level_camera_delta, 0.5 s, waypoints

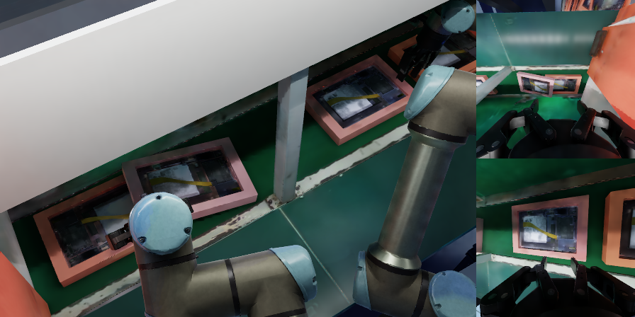R 506 1136 1074, -27 95 -16, 81 31 50, 57. L -164 836 429, -23 87 44, -87 1 -49, 88. Camera 1275, 0 83 56, 100 0 0

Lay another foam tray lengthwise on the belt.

R493478446500500500501
